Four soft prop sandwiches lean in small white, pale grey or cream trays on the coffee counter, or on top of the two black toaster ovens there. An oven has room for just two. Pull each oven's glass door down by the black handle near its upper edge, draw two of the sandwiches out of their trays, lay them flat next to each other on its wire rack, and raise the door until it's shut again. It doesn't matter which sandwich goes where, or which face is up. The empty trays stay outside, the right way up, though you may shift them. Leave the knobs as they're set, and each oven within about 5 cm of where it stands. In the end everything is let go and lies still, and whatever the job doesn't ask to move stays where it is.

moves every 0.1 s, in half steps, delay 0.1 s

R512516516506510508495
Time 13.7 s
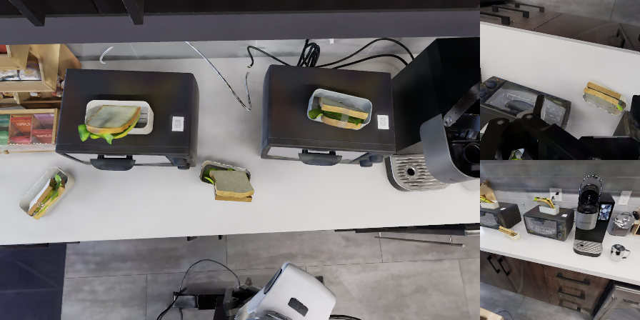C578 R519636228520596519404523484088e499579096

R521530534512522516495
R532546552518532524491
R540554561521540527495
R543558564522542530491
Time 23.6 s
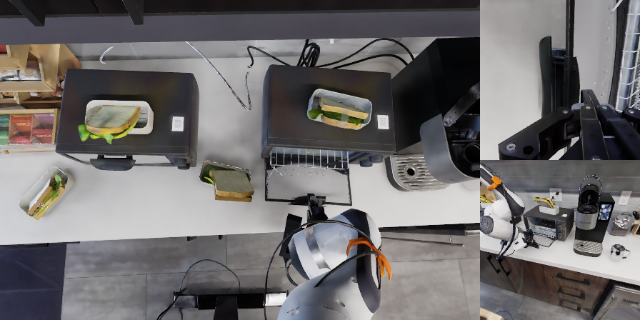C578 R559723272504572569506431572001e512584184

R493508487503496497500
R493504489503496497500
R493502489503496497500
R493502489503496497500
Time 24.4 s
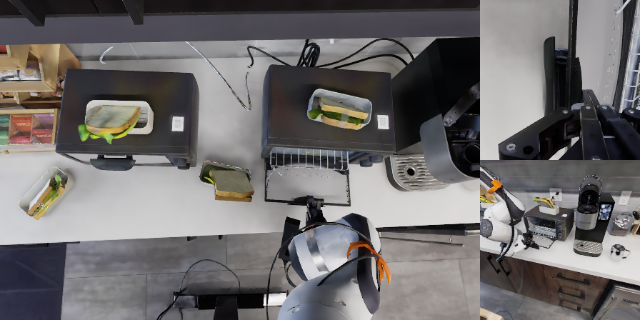C578 R558725271504572570504430571001e512584185

R498494499
R497492501
R497492501
R497492501
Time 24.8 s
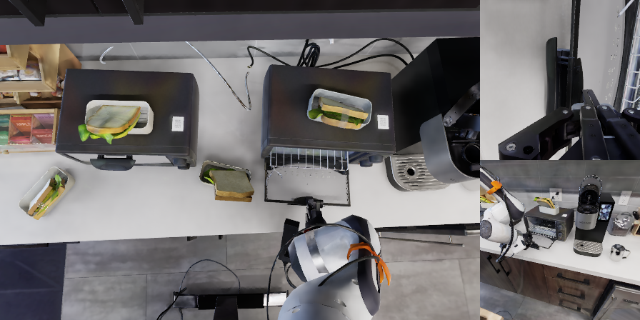C578 R558726270504571570504430571001e512584185

R499492502
R499492502
R499494504
R499496502
hold
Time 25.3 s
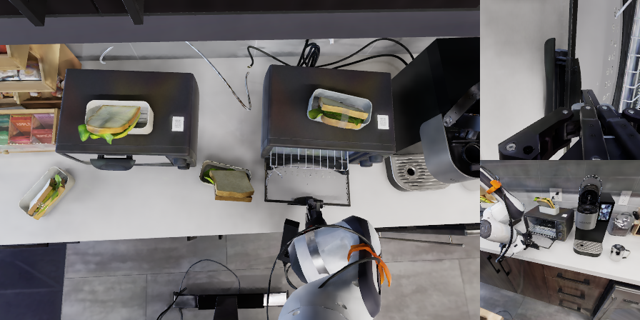C578 R558725270504571570504430571001e512584184

hold
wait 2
R499472502
R499442502
R498398506499498502514
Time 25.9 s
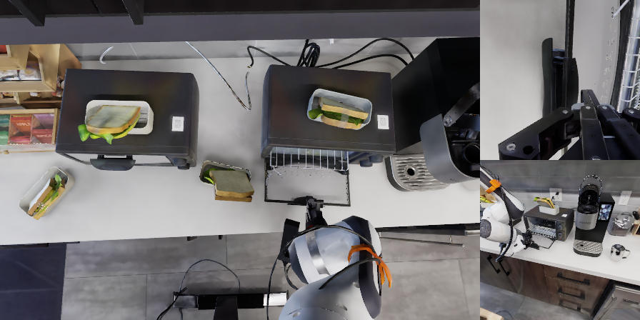C578 R558723271504570571503429570001e512583183

R496364507497498503514
R492342512498498508532
R489332515497498510522
R490334520495498509539
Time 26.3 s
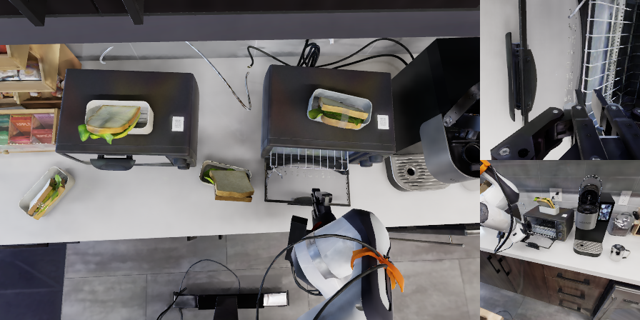C578 R558706273501570571502429570020e511577172

R495340524493500508530
R501350538491506510533
R509358551488510511523
R518372570484514510519
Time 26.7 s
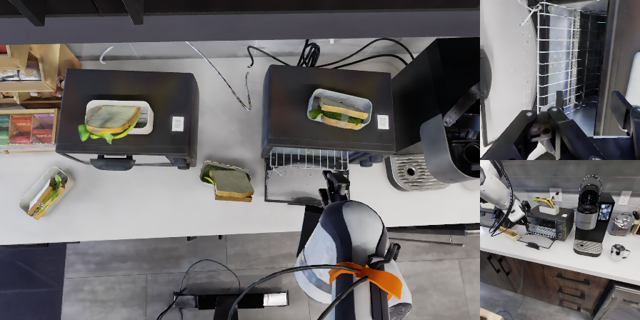C578 R557681278495572569502431572058e509571158

R527378588482518509510
R534390607480520511508
R540400619477522512500
R545422617478522510500
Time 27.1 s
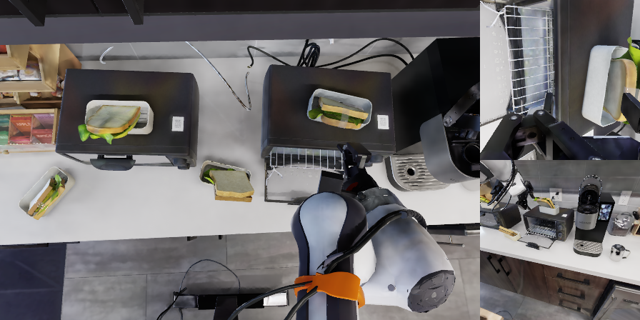C578 R559663287496576564507436576073e509570153

R549444612479522508500
R540476586484516505500
R533500563488512505500
R525512541491510501500
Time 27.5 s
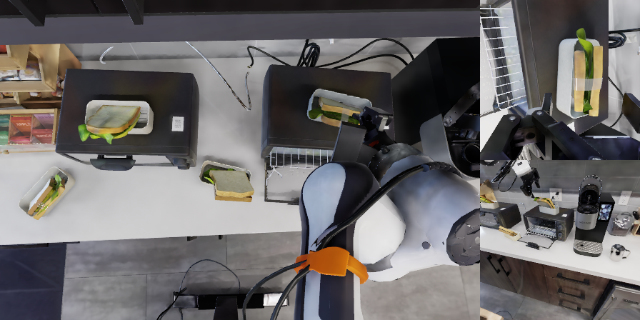C578 R562650299497581559515442580075e510572160

R521512527493508502500
R514508521494506500500
R513504519496506501500
R511504518496504501500
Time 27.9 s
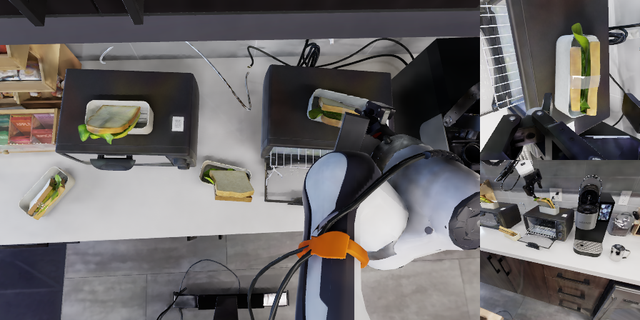C578 R564651302498582557517444581075e511573164

R508504515
R505502510
R503500505
hold
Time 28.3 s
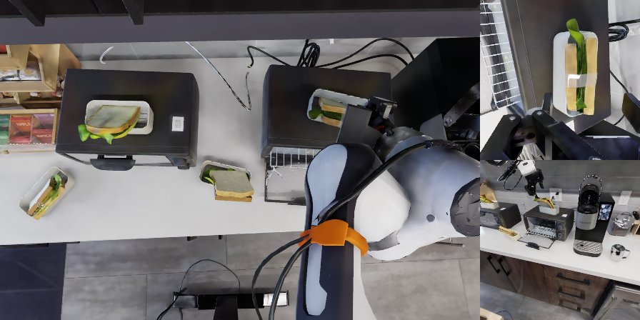C578 R565652304498583555519446582075e511574167

R497498497
R497498495
R497498495
R497498495
R497498495
R497498495
R497498495
R497498495
R497518510
R497538522
R498564539
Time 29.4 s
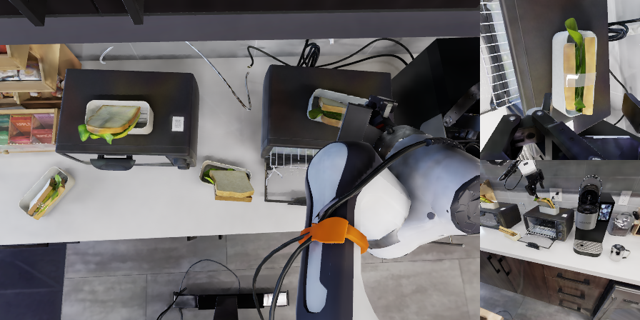C578 R566652305499583555519446582075e511575168

R497584558
R499578565
R505566564506498495500
R509550559508498496500
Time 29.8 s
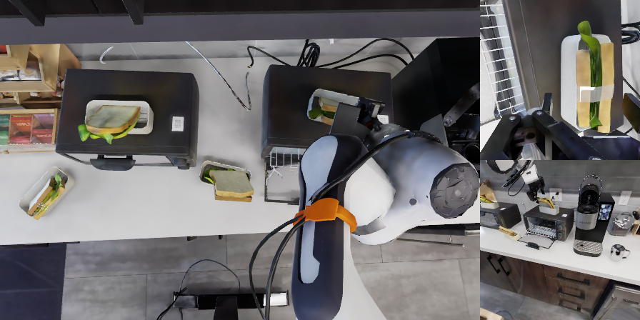C578 R564662308497585553520449584075e512577173

R510530549508498496500
R511516539509498497500
R509506532509498497500
R508504528509498497500
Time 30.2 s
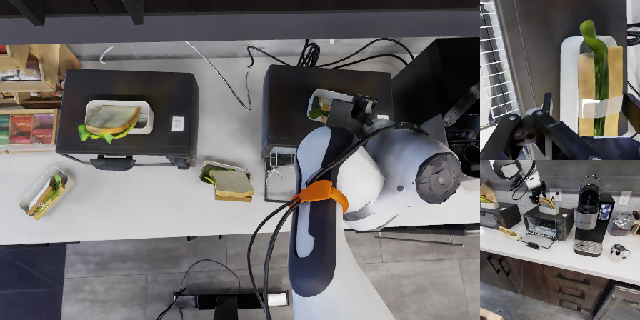C578 R564667311497585552520449584075e512580178

R507504525508498496500
R507506523508498496495
R507508523508498496460
R506508521505498497460
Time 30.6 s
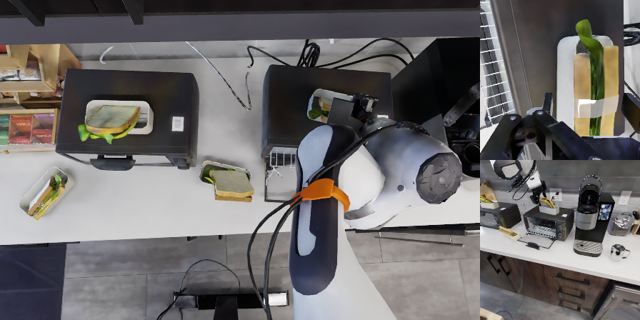C578 R564667312497584553519448583074e512580178

R504508514503500499460
R503504509503500499460
R501500504503500499460
R500498500500500500460
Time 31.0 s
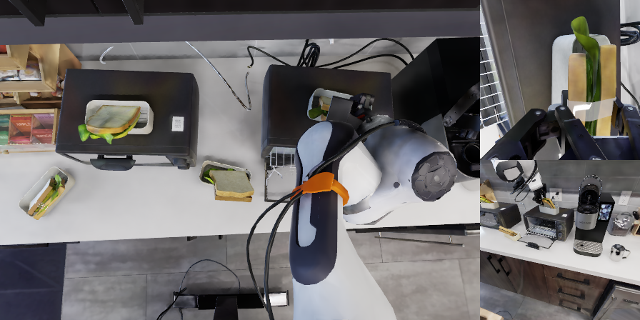C578 R565668315498583555518446582041e513581180

R499478491500500500461
R496458486500500500461
R493426475
R491400462
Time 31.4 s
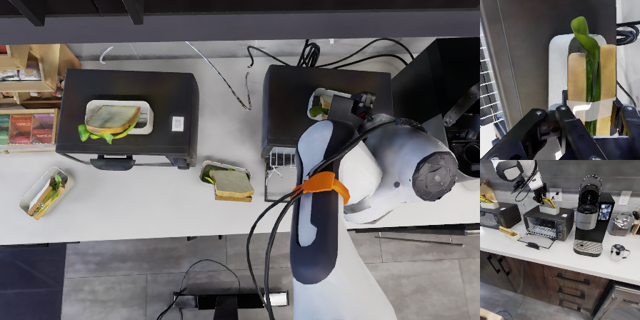C578 R566666316499582557517444581040e513581180

R486382450
R482378442494502505490
R483412447492502506490
R484452457492504506490
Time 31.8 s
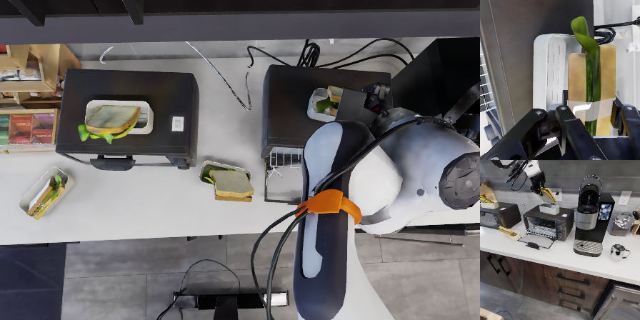C578 R566652314499581558515442580040e512578174

R487486467492504506490
R489504474491504503490
R491510474491504503490
R491508476491504503490
